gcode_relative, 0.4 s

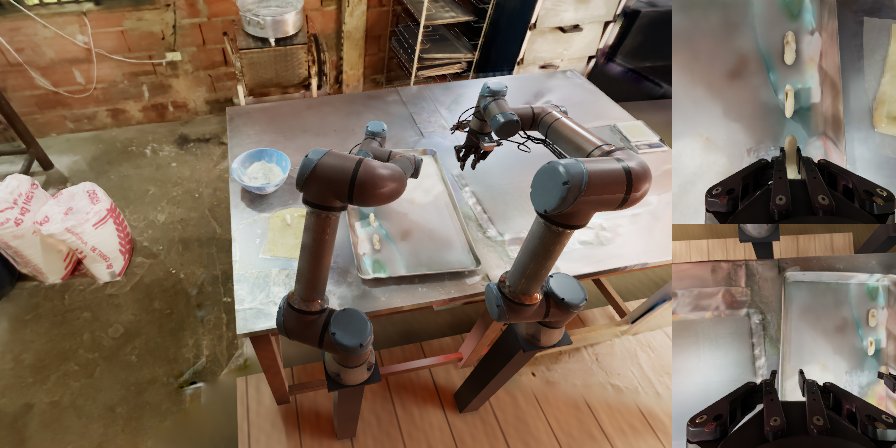R 536 -241 234, 0 1 -100, 8 100 1, 36. L 624 92 68, -1 0 -100, 12 99 0, 18. Camera -418 432 1167, 63 -12 -76, -19 -98 0

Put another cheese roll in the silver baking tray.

T2 G91 G1 X-0.3 Y0.1 Z-22.6 A0.0 B0.0 C0.0 S0.2
